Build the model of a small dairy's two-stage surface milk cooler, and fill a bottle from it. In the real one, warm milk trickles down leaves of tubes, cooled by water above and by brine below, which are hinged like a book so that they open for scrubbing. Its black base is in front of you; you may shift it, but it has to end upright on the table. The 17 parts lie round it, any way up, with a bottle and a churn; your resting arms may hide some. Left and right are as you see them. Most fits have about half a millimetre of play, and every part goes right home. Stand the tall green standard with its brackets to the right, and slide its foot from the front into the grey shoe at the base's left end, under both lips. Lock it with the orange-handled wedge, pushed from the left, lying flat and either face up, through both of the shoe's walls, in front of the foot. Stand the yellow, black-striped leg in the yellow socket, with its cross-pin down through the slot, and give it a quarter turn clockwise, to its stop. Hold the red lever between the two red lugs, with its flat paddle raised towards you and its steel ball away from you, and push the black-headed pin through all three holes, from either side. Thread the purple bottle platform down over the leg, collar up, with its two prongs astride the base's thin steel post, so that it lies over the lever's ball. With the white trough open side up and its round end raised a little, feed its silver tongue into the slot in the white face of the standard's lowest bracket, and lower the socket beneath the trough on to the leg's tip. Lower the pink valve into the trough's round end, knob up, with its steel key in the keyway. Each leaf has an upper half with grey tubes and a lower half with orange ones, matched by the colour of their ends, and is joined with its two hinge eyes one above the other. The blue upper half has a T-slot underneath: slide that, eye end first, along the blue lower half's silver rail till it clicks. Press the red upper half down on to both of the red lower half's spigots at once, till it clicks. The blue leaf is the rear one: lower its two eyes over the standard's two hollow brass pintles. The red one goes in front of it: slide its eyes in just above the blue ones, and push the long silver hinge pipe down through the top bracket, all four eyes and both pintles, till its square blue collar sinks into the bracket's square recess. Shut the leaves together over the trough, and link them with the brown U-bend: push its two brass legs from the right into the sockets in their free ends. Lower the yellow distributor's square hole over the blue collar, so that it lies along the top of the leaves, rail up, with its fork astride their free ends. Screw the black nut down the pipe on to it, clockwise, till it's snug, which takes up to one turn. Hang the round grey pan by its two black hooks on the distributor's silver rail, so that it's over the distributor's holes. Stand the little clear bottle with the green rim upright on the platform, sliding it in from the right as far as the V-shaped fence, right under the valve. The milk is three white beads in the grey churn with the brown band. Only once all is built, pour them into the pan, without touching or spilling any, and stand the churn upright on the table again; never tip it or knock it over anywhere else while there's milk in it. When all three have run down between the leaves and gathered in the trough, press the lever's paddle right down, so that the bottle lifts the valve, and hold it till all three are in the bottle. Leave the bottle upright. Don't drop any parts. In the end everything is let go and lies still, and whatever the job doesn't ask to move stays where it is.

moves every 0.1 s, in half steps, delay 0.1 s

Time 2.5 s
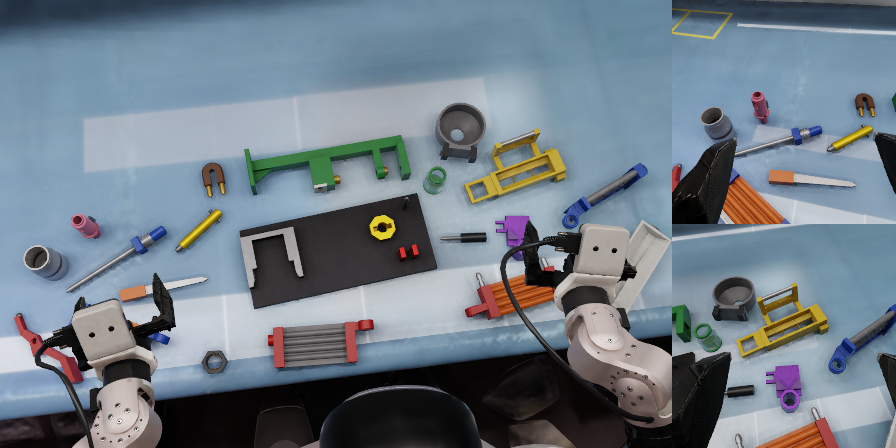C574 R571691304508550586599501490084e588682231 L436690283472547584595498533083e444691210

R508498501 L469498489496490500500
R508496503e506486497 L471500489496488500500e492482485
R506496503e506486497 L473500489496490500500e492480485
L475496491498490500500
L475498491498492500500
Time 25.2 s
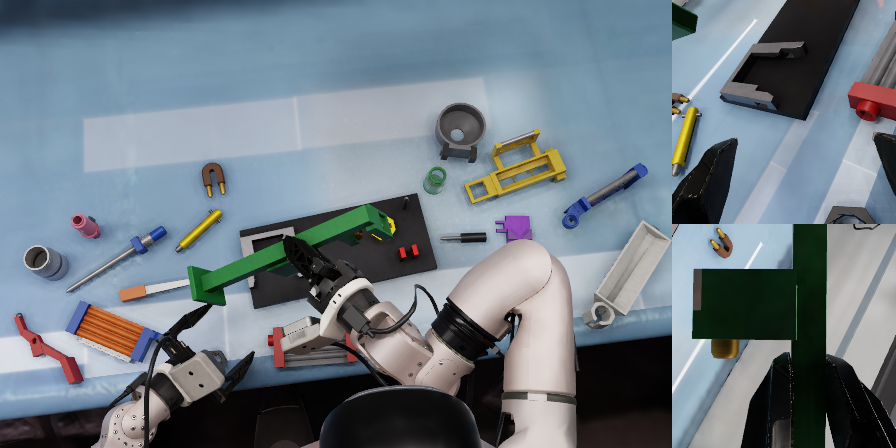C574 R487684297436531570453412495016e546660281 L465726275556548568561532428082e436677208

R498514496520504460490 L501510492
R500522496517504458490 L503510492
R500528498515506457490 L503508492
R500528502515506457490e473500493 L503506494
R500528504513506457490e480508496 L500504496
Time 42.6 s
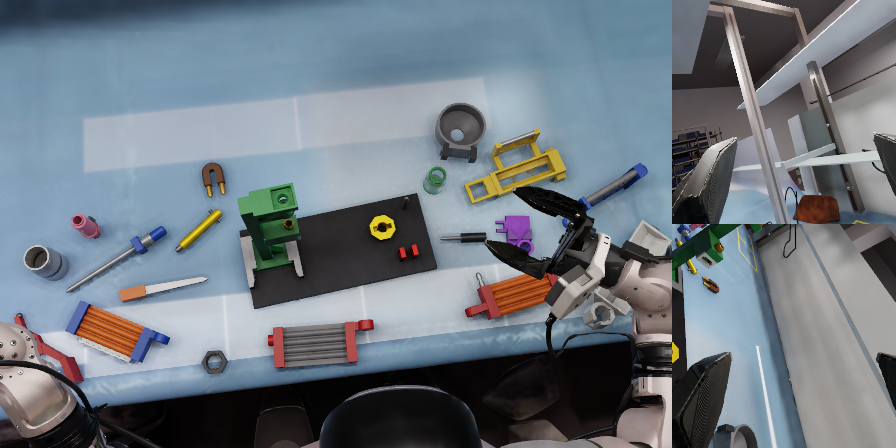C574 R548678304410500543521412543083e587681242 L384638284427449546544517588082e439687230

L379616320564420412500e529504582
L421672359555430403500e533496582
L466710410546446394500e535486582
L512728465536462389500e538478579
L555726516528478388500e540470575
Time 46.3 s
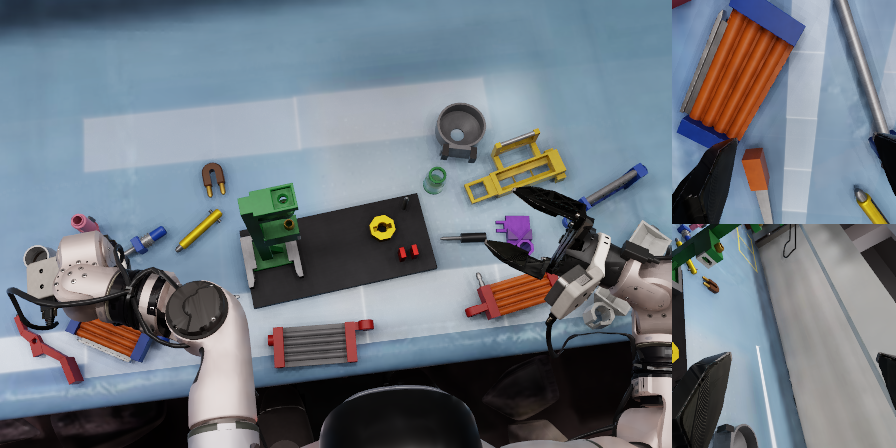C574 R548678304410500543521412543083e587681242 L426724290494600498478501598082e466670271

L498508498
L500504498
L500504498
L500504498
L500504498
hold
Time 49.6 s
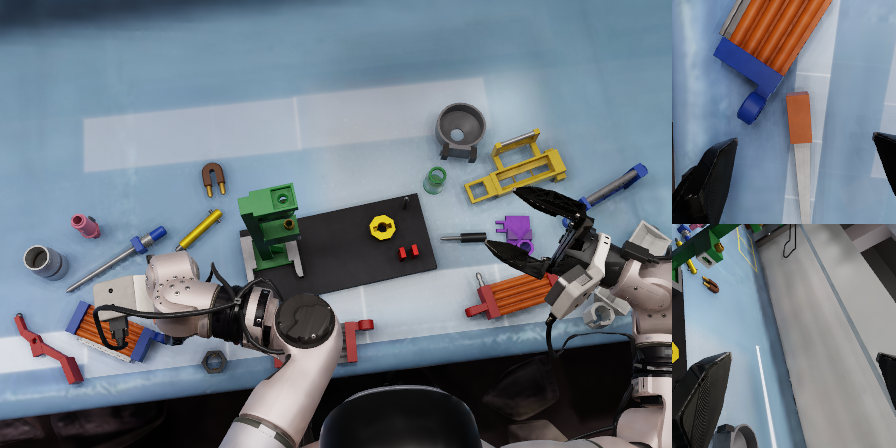C574 R548678304410500543521412543083e587681242 L442726283476597494475500597082e492676268

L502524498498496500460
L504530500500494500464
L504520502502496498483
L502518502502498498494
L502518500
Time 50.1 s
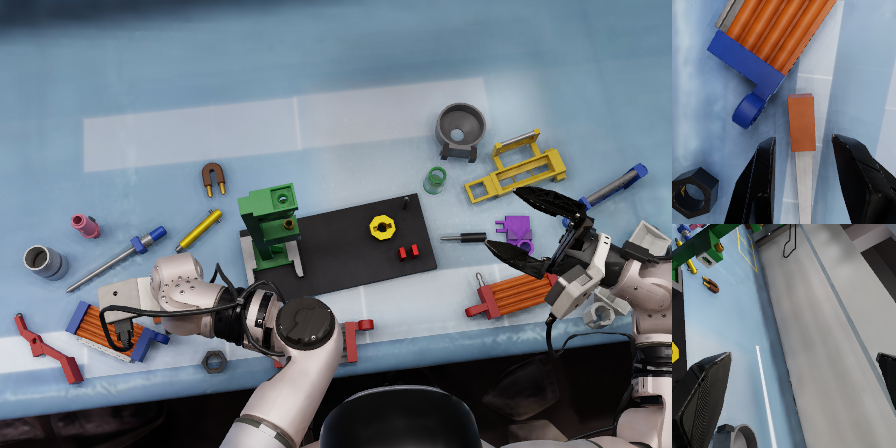C574 R548678304410500543521412543083e587681242 L442730283476597493473500596032e492677268

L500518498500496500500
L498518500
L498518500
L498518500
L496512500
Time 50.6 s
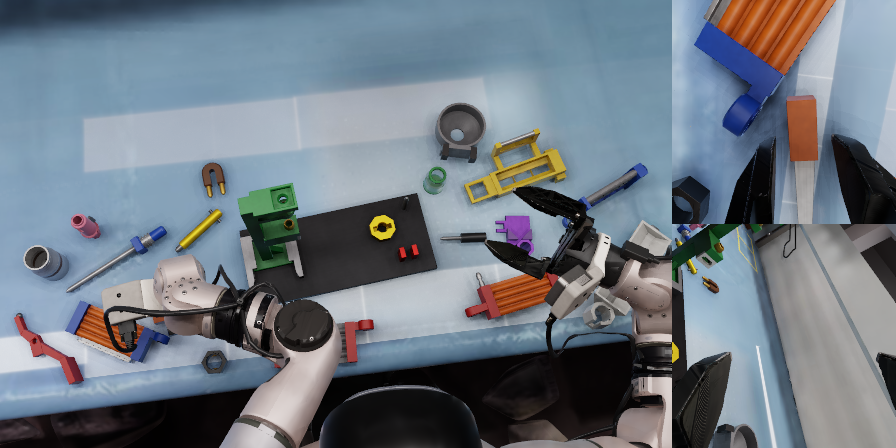C574 R548678304410500543521412543083e587681242 L442734283476597492472501596032e492679267

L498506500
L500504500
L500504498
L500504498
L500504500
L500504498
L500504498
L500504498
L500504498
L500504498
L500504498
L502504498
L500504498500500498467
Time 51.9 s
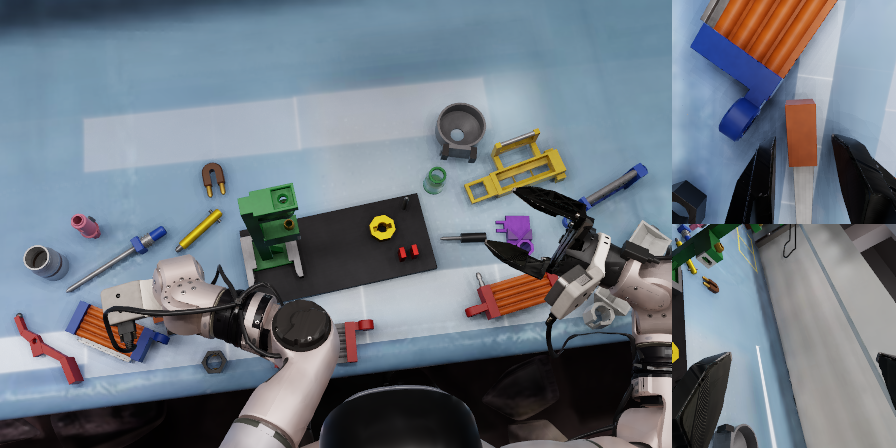C574 R548678304410500543521412543083e587681242 L441734283476597492471500596032e491679267

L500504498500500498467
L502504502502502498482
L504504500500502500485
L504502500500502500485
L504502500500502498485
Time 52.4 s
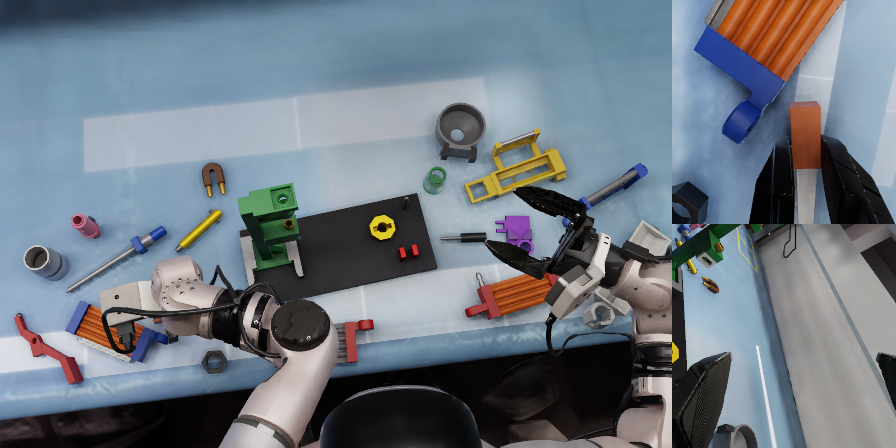C574 R548678304410500543521412543083e587681242 L441734283476597492471501596015e491679267

L504504500
L504504500
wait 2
L502476500500498500490
L502452502
L496442500500482500490
L490446497500468500490
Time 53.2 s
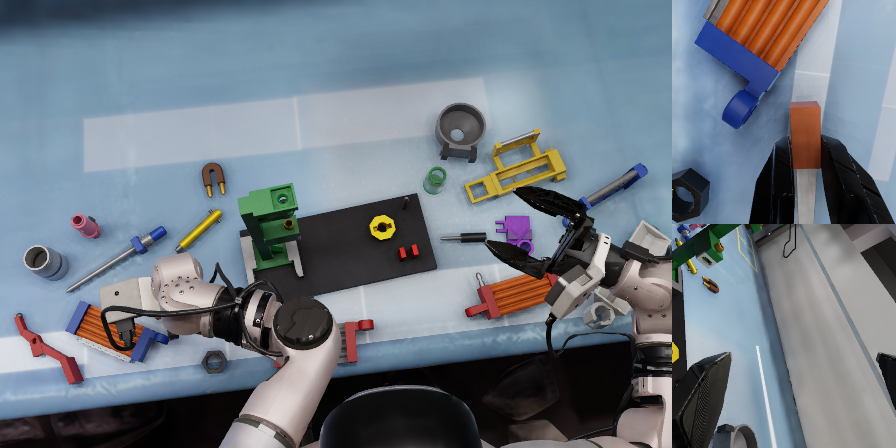C574 R548678304410500543521412543083e587681242 L442730284477597494471499596015e492677268

L488466497500458498490
L488482497500454496490
L492492501500454496490
L493494505502452496490
L493496505502452496490
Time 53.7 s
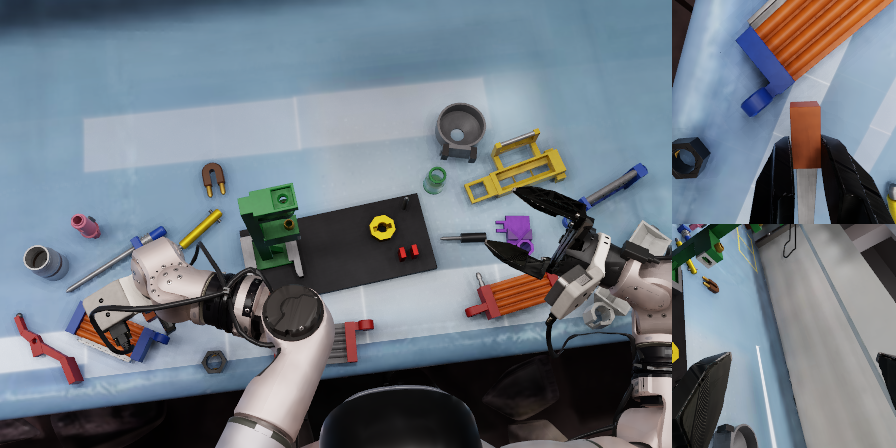C574 R548678304410500543521412543083e587681242 L440725283481597487444500583015e489672271

L493496505502452496490
L495496506502454496490
L495496508502454496490
L497496508502454496490
L499496508502454496490e475476509
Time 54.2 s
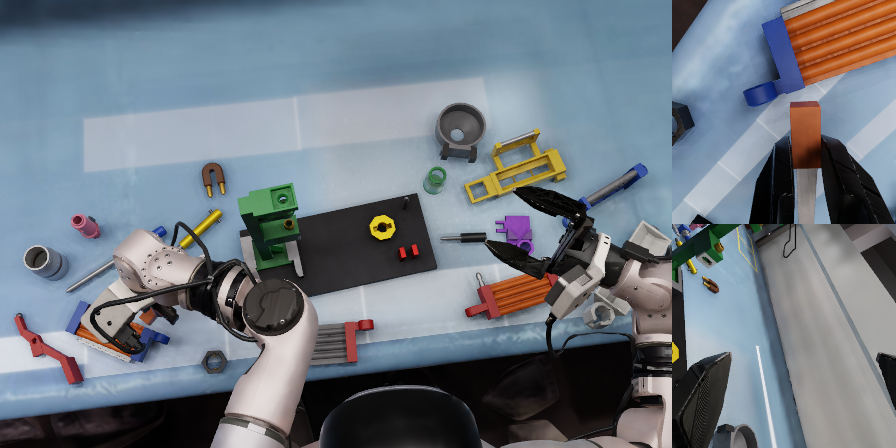C574 R548678304410500543521412543083e587681242 L438726284489598483419501558015e485670272

L503496506502452496490e475474509
L504496502500454498490
L506498499498454498490
L506496503498454498490
L510496503500454496490
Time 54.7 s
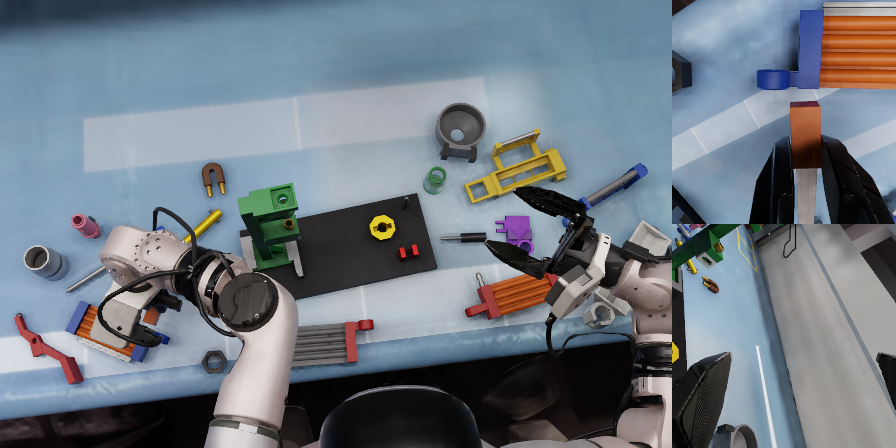C574 R548678304410500543521412543083e587681242 L437727284496598482404501526015e480668273

L512496501500454496490
L516496502500454496490e475482503
L516496500498454496490e474480503
L518496500498454498490
L520494500496456498490
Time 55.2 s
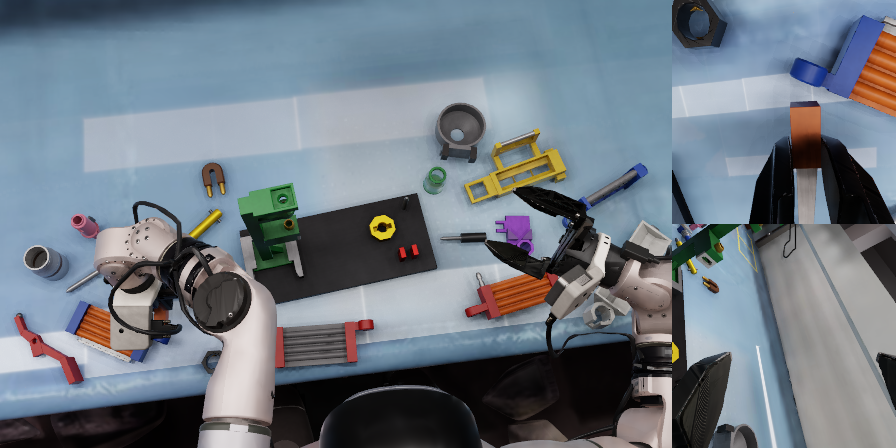C574 R548678304410500543521412543083e587681242 L439727283505598482400503491015e474666273

L522494502498454498490
L522494502498454496490
L524494501498454498490
L524494501500454498490
L526494501500454498490
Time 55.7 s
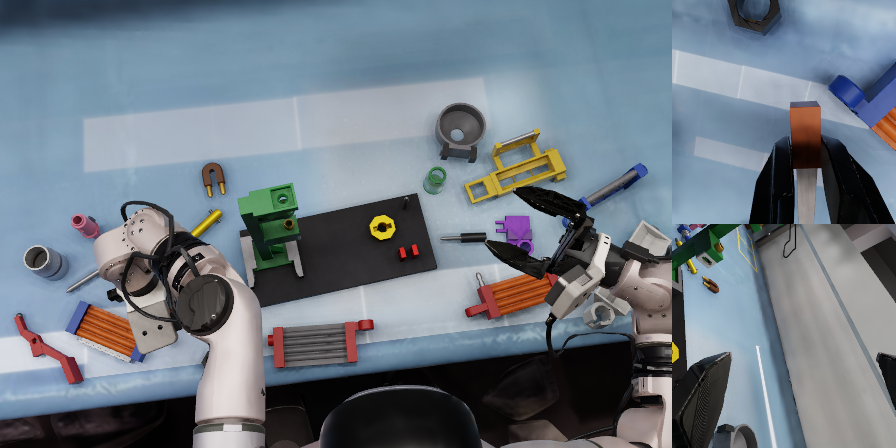C574 R548678304410500543521412543083e587681242 L443727282511598482409503458015e471666273

L522492500498454498490e484490498
L524494501498454496490e486492498
L530494503498454496490
L532494505500454496490
L528494503500454496490
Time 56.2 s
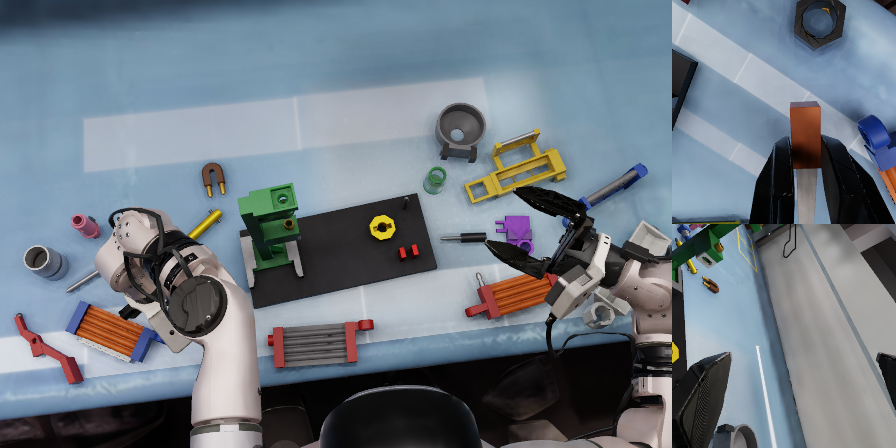C574 R548678304410500543521412543083e587681242 L447727280517597484429501430015e469666273

L532494505501452494490
L533496508503452494490
L536502506503452494490
L532504503503456494490
L521498508504468496490
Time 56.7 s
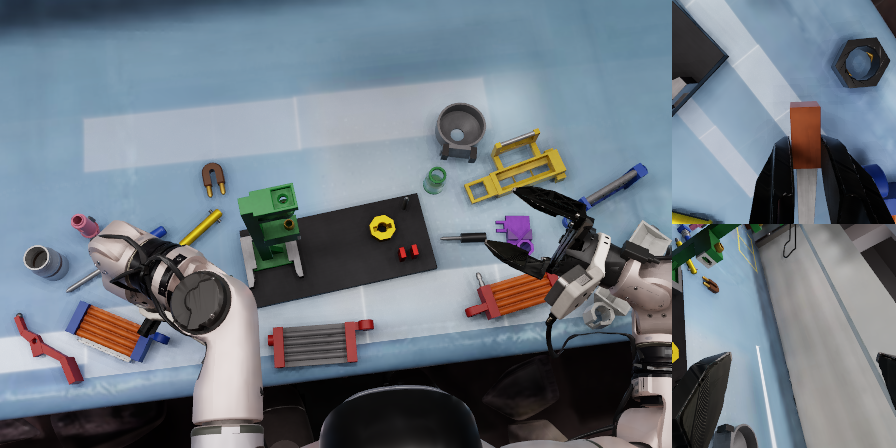C574 R548678304410500543521412543083e587681242 L453728279522597488456498410015e470662273

L515500512504482496490
L511504511504490496490e494478501
L511510511504492496490e490476499
L511514509504492496490
L512514503500494498490
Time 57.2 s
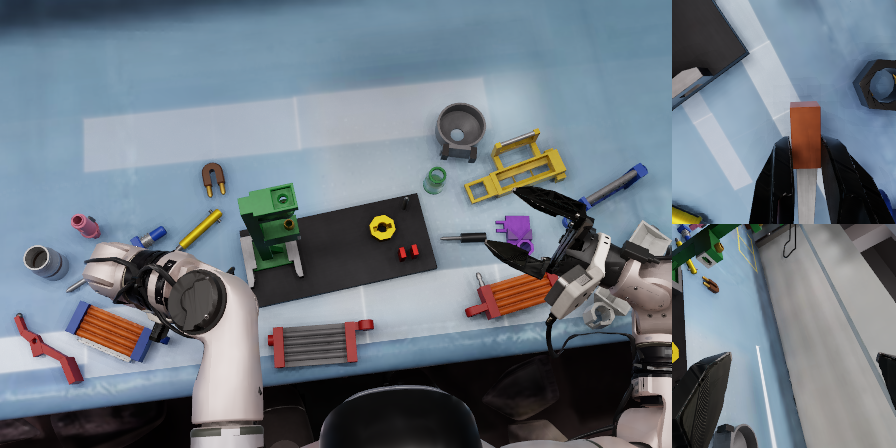C574 R548678304410500543521412543083e587681242 L454729279524597492469499405015e470660274

L509506509504496496490
L507500507
L507498507
L508496505
L506498505
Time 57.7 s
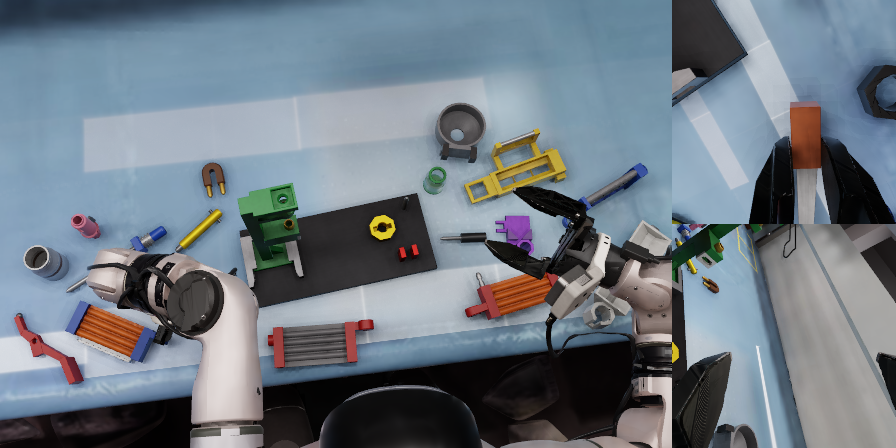C574 R548678304410500543521412543083e587681242 L455731279524597493472500404015e470661274

L506498505
L506496505
L504496504
L502498504
hold
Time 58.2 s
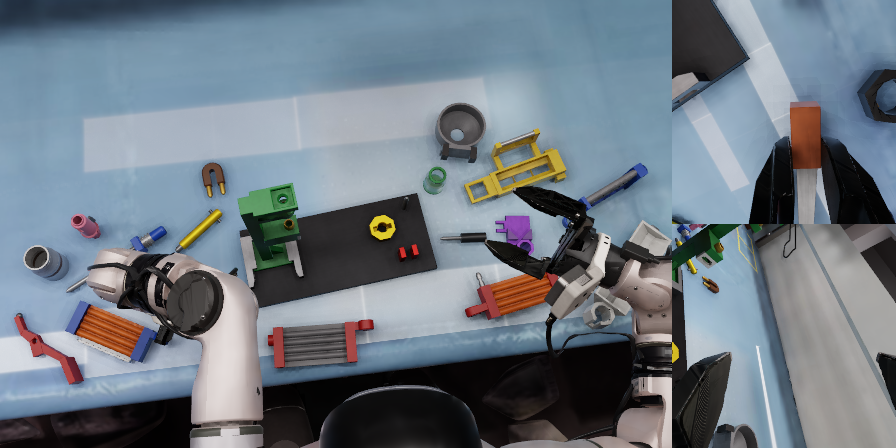C574 R548678304410500543521412543083e587681242 L455731279525597493472500404015e470661274

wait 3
L500504500
L500508500
L498512500
L498516500
L498516500
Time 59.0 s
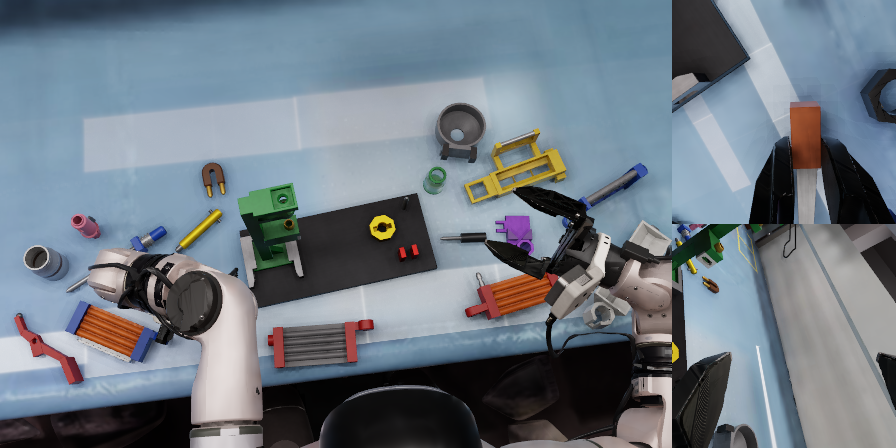C574 R548678304410500543521412543083e587681242 L455732280525597493471500404015e470661273

L498516500e494502499
L498512500e494498499
L500508498
L500504496
hold
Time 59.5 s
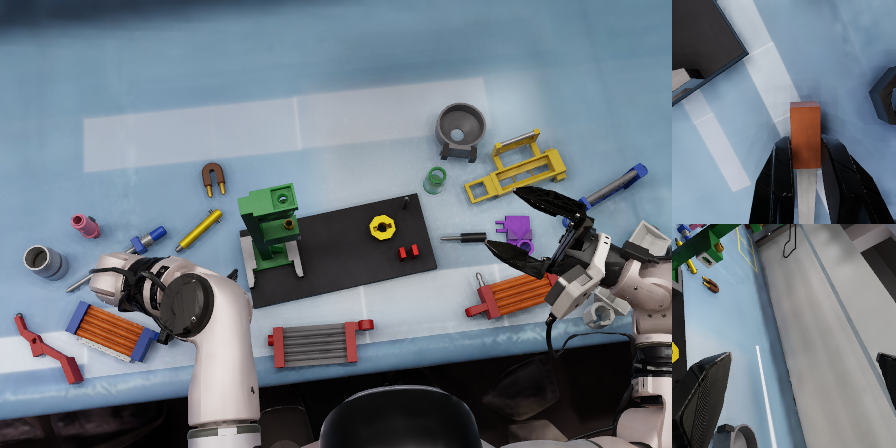C574 R548678304410500543521412543083e587681242 L455734280525596494472501404015e468662273

hold
hold
L500500500500500502516
L500500500500500502516
L500500498500500502512
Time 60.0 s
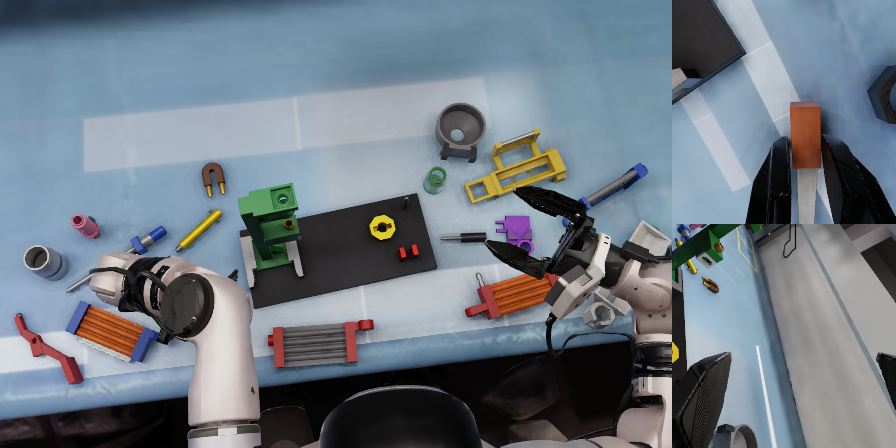C574 R548678304410500543521412543083e587681242 L455734280525597493471501404023e469662273

hold
hold
hold
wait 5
L496480504
L491460505500500498500
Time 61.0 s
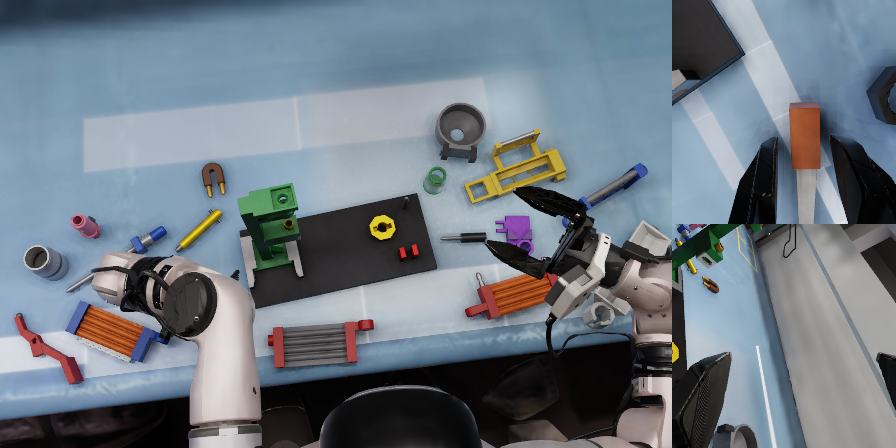C574 R548678304410500543521412543083e587681242 L455734280524597494471501404030e469661273

L490448503
L488450499
L492470497
L496488496e488484497
L498498496e490490497
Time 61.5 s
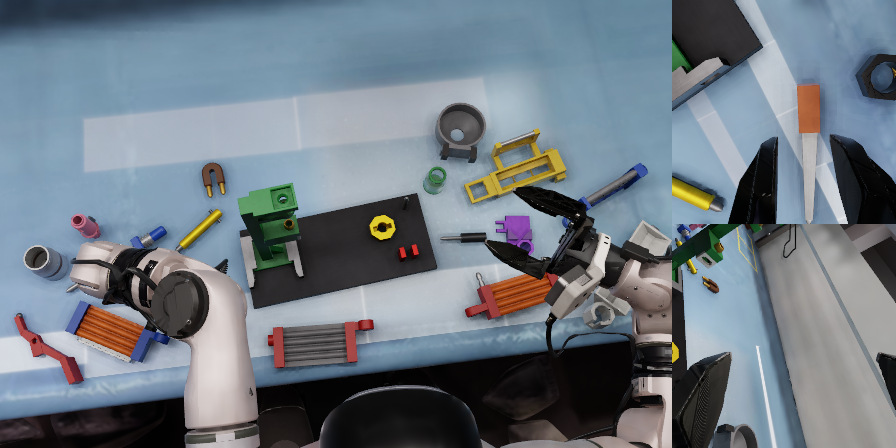C574 R548678304410500543521412543083e587681242 L453725281525597494471501404030e468655273

hold
L502504498
hold
hold
hold
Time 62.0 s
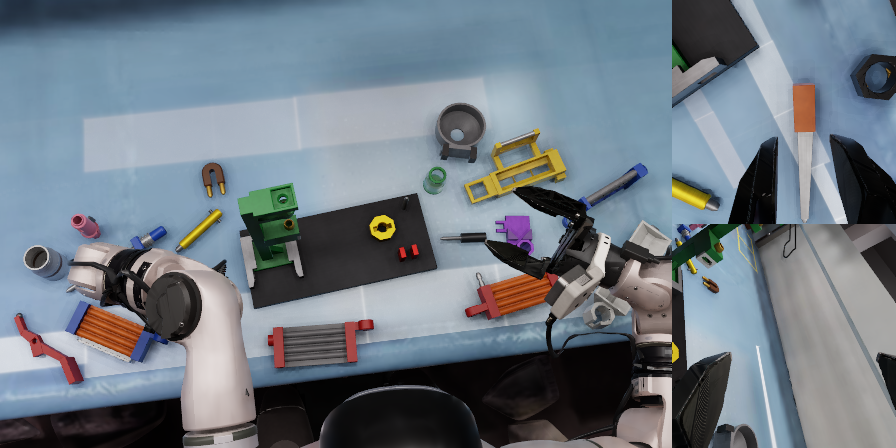C574 R548678304410500543521412543083e587681242 L453724281525597493471501404030e467654273

hold
hold
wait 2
L515500496499500512505
L529502491497500524505
L521500488496498522500
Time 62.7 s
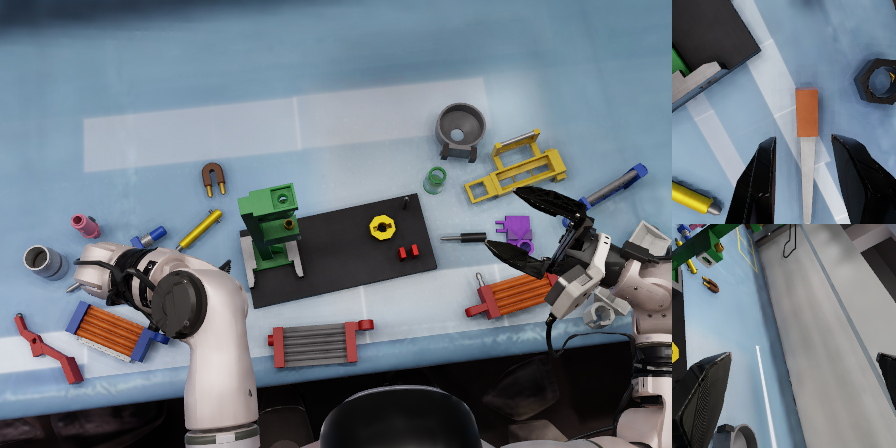C574 R548678304410500543521412543083e587681242 L455725281522597493470500405033e470654273

L506498485501494526519
L505494490507496531519
L507488493510498537528
L495482493514496538520
L488484497518496536521
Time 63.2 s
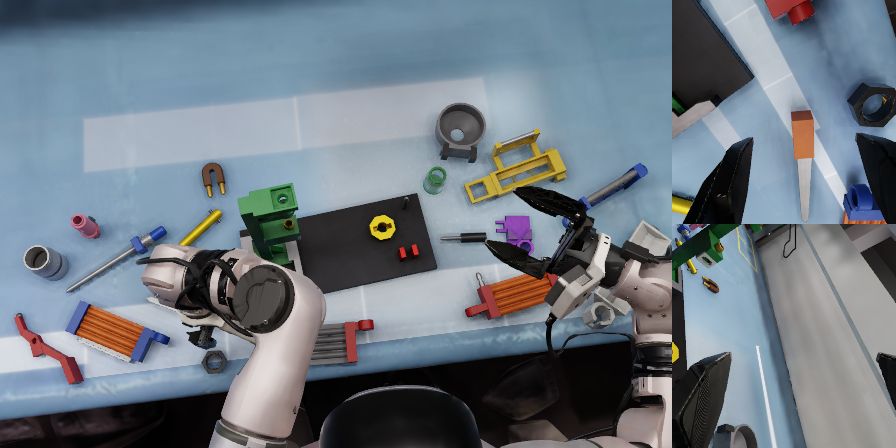C574 R548678304410500543521412543083e587681242 L460724279500600494469495405066e488652273

L486488498520498534512
L484496502516496524506
L483504504511496513500
L487510505507496507500
L492512501504498504500e506524499
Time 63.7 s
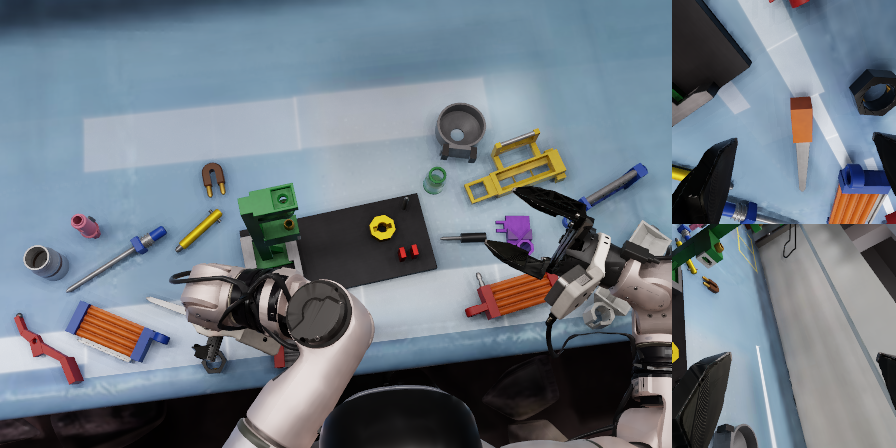C574 R548678304410500543521412543083e587681242 L459724278483599504470499405082e499653269

L494506501e506520497
L494498503
L495494506
L496496504
L496496504
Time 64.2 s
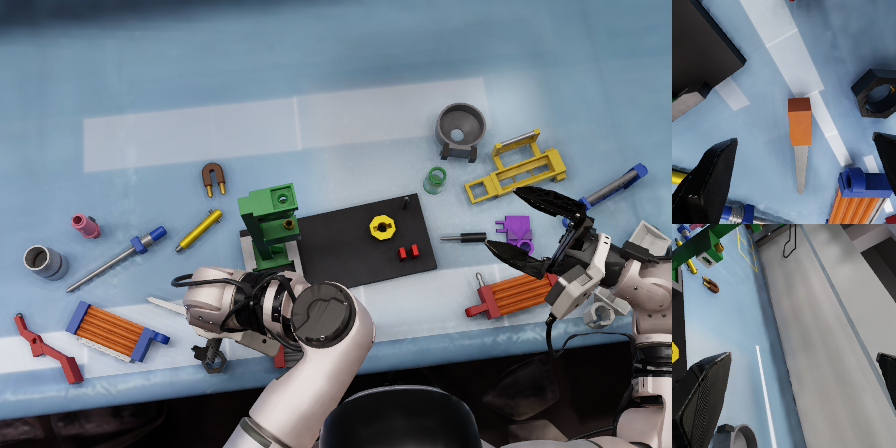C574 R548678304410500543521412543083e587681242 L458726278482598505470499405082e500656269

L496498502
L496498500
hold
hold
hold
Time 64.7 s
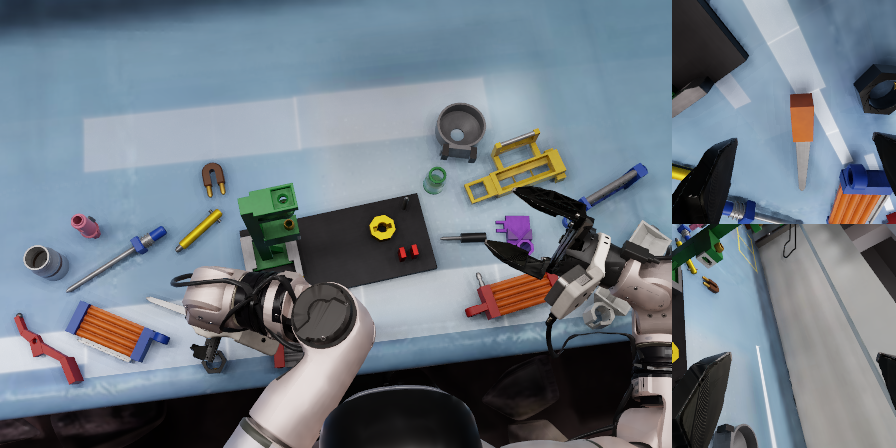C574 R548678304410500543521412543083e587681242 L458725279481598506470500405082e500656269

hold
L498514502500500500460
L496524504502500500460
L495528508502500498464
L497524510504500498484
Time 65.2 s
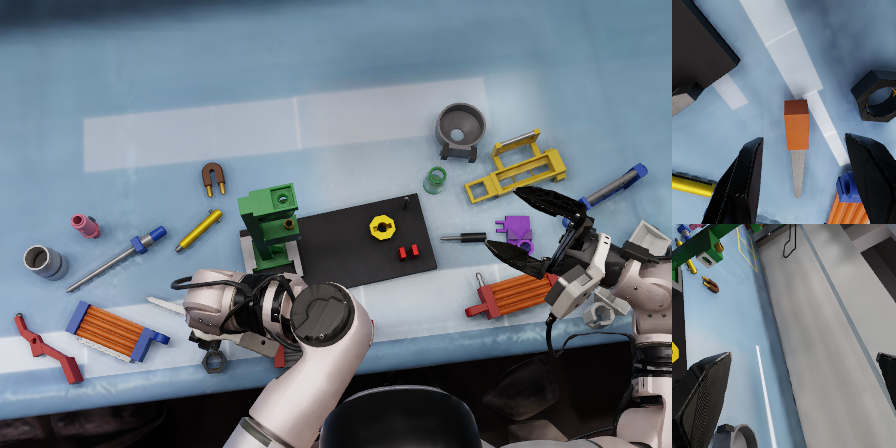C574 R548678304410500543521412543083e587681242 L457728278481598505471499404043e499658269

L497520508502500498494
L497518506
L500512504
L500512504
L500514504
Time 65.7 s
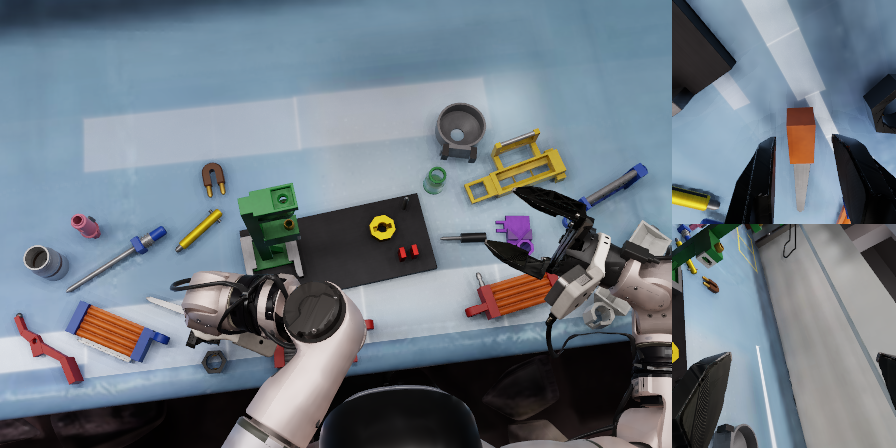C574 R548678304410500543521412543083e587681242 L457732279482598506471500404032e498661270

L498518504
L500512504
L500506504
L502502502
hold
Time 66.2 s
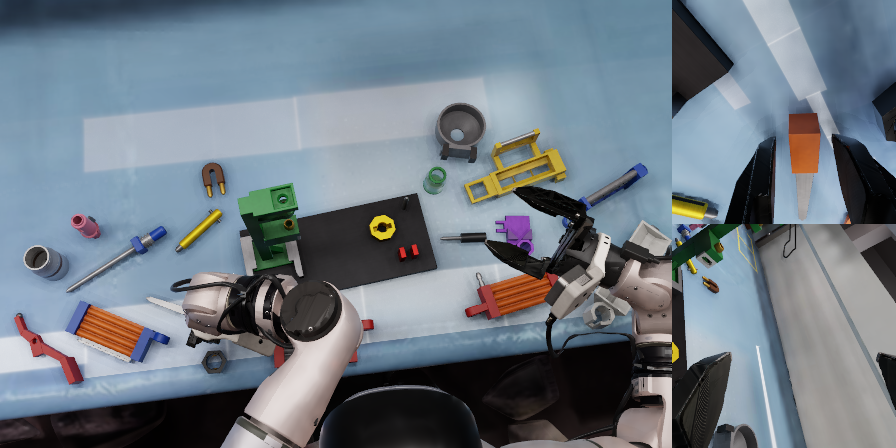C574 R548678304410500543521412543083e587681242 L456734279482598506471500404032e497662270

hold
L502502500500500500467
L500500500500500500467
L500500502500500500482
L500500500500500500485
L500500500500500500485
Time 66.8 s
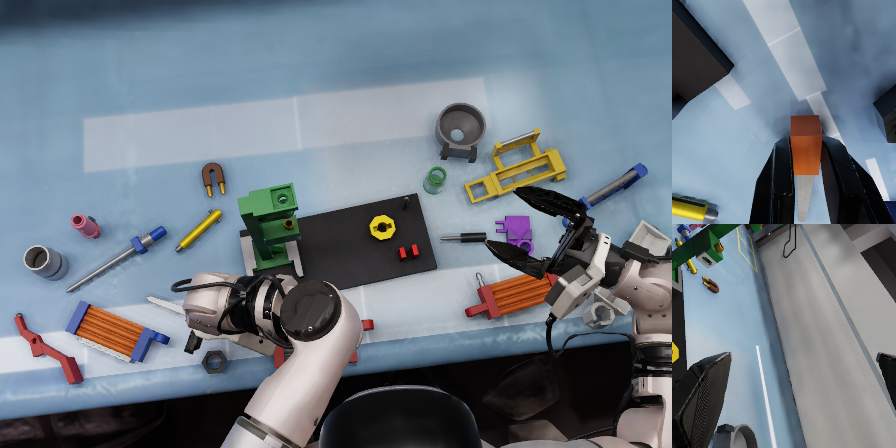C574 R548678304410500543521412543083e587681242 L456734279482598506471500404015e497661270

L500500500500500500485
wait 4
R482514496494496497500 L500474500
R465526492486494496500 L500448502502502500490
R445544488478490496500 L494428499500512500490
R437552487474488495500 L489428495498524502490
R447544490480490496500 L489444493496522502490
R445542490480490496500 L489456493496524502490
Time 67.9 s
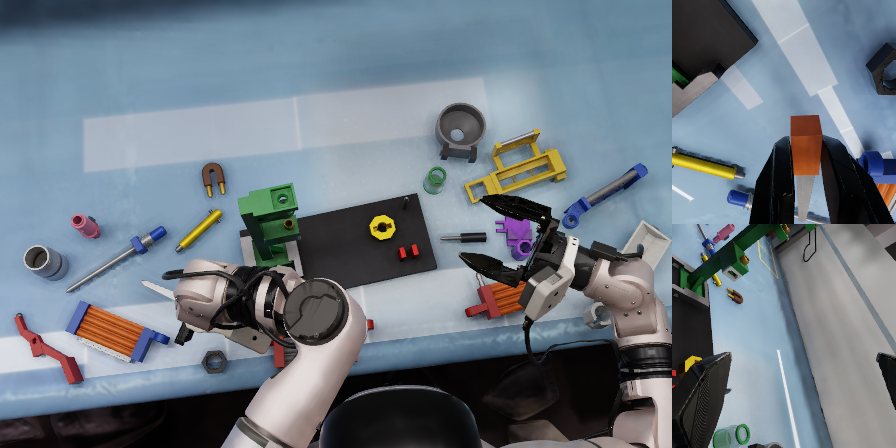C574 R539685302408507538516418554083e587682242 L456723281483598510462503407015e498655270

R439548489476488495500 L488462497498528502490
R435550487474488495500 L488462499498532502490
R433554485474488495500 L486466500498534504490
R431554484475486493500 L488470499498534502490
R433552485477486493500 L488472501498532502490
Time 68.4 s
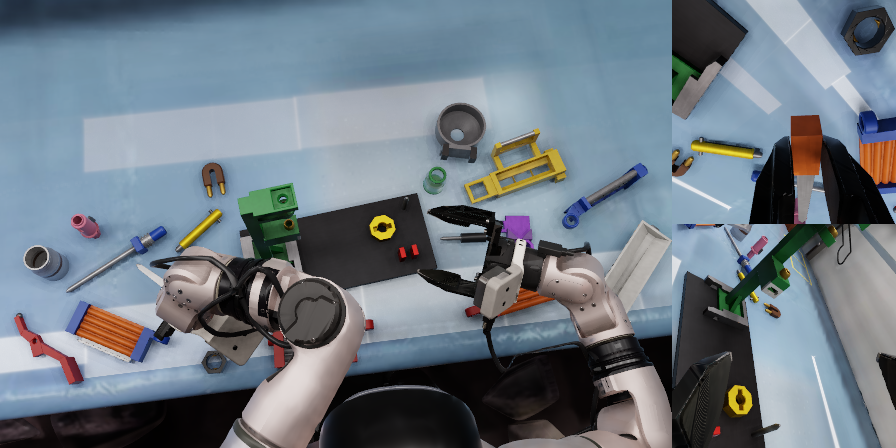C574 R526694300405515528509428569083e583686245 L454715281486598513445503417015e497650269

R433554483475486493500 L488476501498534502490
R432556480473486493500 L488478503498536502490
R435552483475486493500 L490480503500534502490
R437554483475486493500 L488482503500538502490
R435556483475486493500 L488482503500542504490
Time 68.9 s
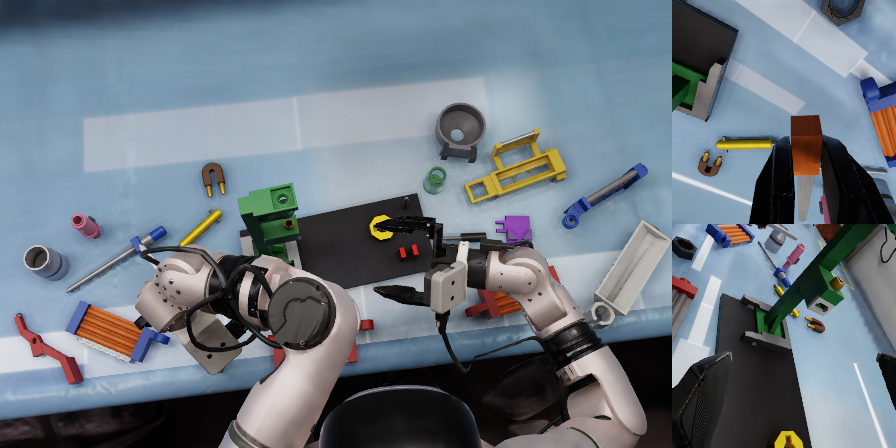C574 R512705297404522515499441581083e577691250 L452710282489598518426504433015e495646269

R443550484479488494500 L484486500498546504490
R453542485483490492500 L486488502500548502490
R473526489490494495500 L484490502500550502490
R485512492496496498500 L486492502500550502490
R492504495 L486496502500550502490
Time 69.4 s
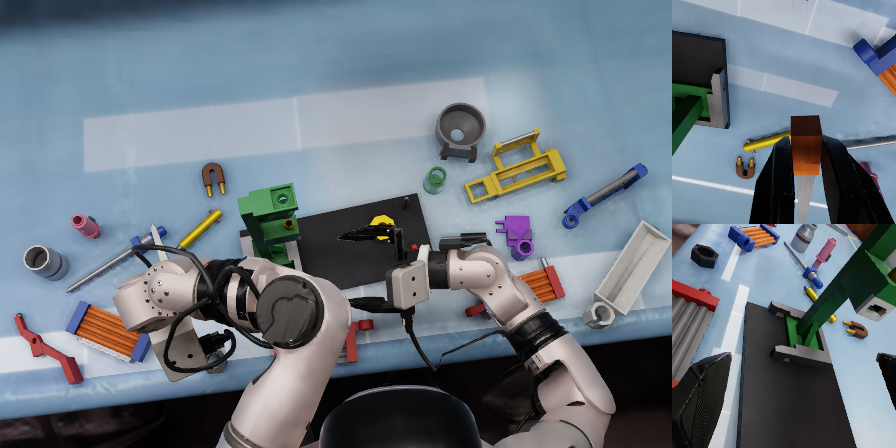C574 R503713295404526507493453588083e571694254 L449707284495597522408504462015e493644270

R492500495 L486498502500548504490e487514509
R492498495 L484500502500548504490e485514508
R494498495 L483500504500548504490
R494498497 L483500504500548502490
R496498498 L483502504500550504490
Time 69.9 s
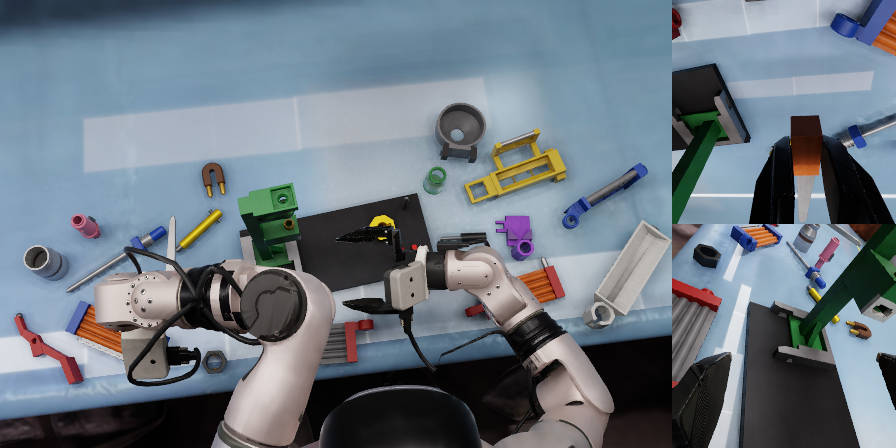C574 R502713294404527506492453588083e570694254 L446708285503597523400504496015e489646272

L485504504502550504490
L485504506502550504490
L485506506502550502490e463498504
L485508508502550502490e461498504
L489514509502550502490
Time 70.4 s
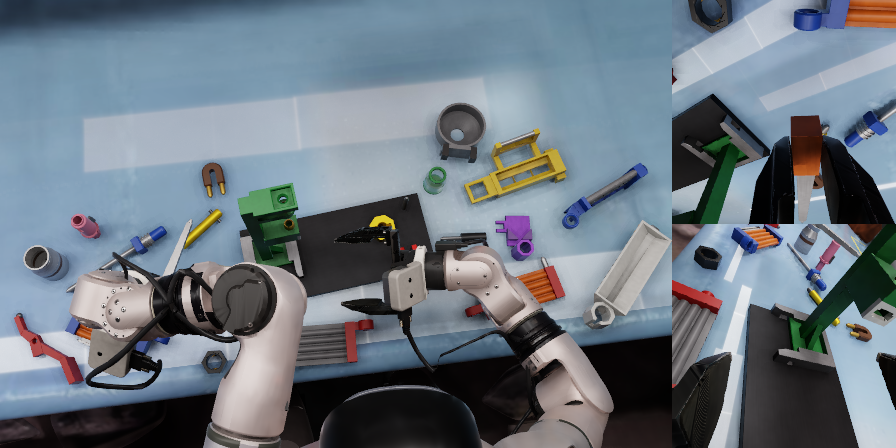C574 R502713294404526505492453588083e570694254 L443710286510597522405503530015e482648273

L491516509502552502490
L489518507502550502490
L485520508502550504490
L485524508502552504490
L485526510504552504490
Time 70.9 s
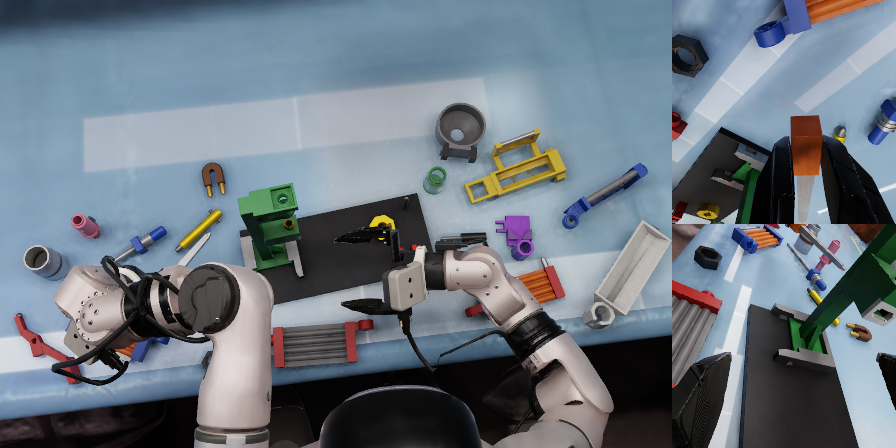C574 R502713294404526505492453588083e570694254 L441715287518597518421503562015e474653274

L485532510504550502490
L485538510504550502490
L487544511504550502490
L491544511504548502490
L493528511504534502490
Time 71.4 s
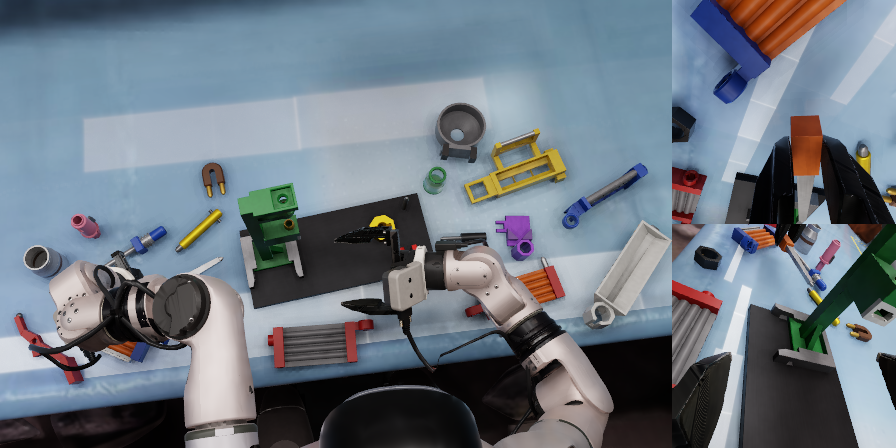C574 R502713294404526505492453588083e570694254 L438725287523597512448502585015e466662272

L497522512504528502490
L499522510502526502490
L499524506500526502490
L499518506502520502490
L503510506502512502490
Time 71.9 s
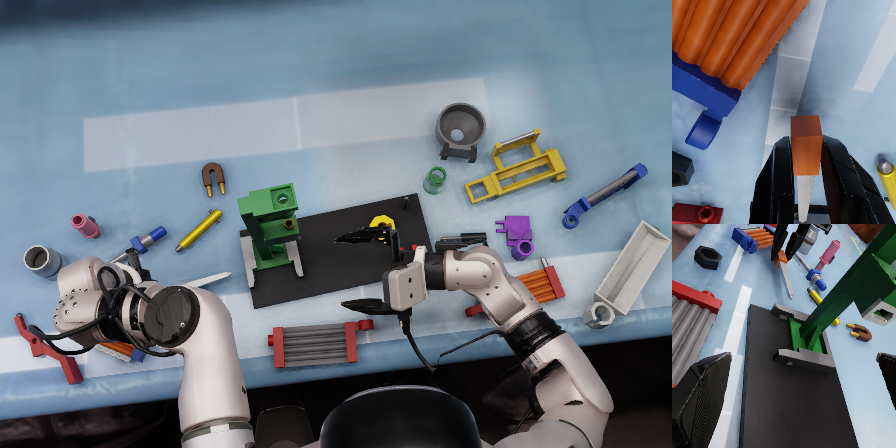C574 R502713294404526505492453588083e570694254 L438731289525596508467501594015e463668271

L509504507502508502490
L513502505
L514504504
L510502503500502502490
L506500503
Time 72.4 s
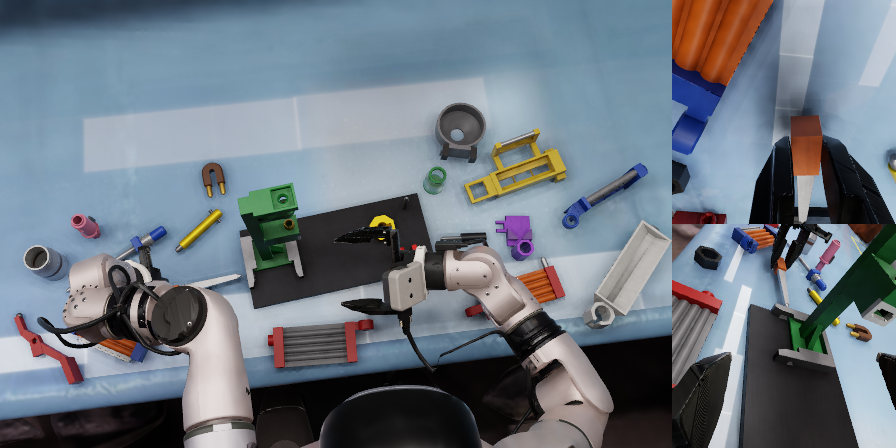C574 R502713294404526505492453588083e570694254 L441733290525596508472500596015e464670271

hold
L498496502
L498496502
L498496502
hold
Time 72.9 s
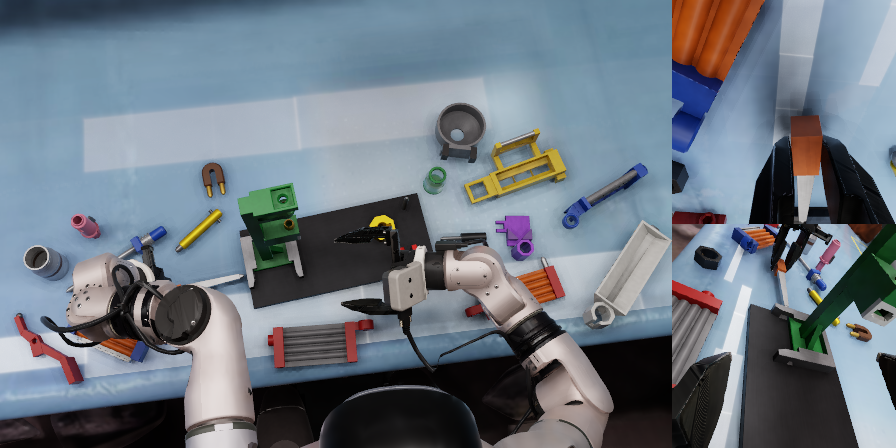C574 R502713294404527505492453588083e570694254 L441733290525597508473499596015e465670271

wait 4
L502502500498502500490
L504502498498504502490
L502502498
hold
hold
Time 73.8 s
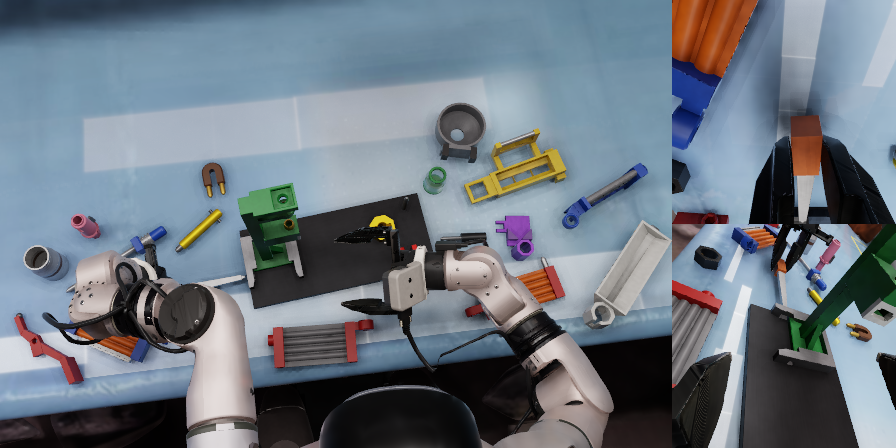C574 R502713294404527505492453588083e570694254 L442733290524597506475500597015e466670271

hold
L502500500
L506498503
L510498503
L510500503
L508500503
L508500503
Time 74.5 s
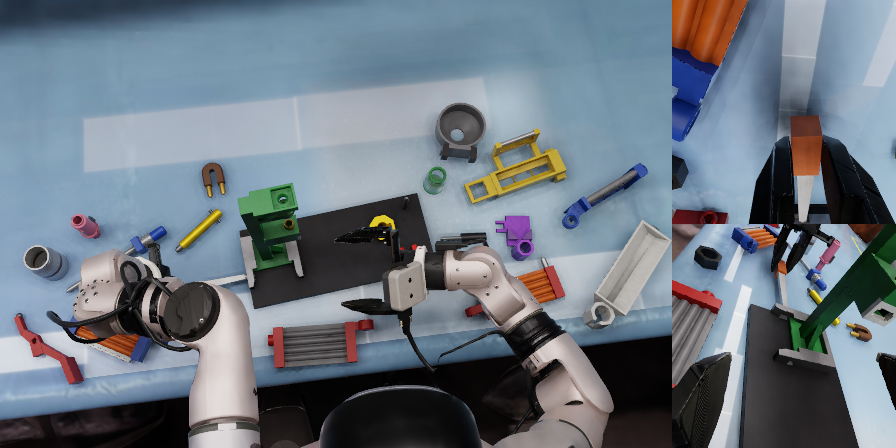C574 R502713294404527505492453588083e570694254 L443733290524597506475500597015e467670272

L510500503
L510500503
L510500503
L510500503
L508500503
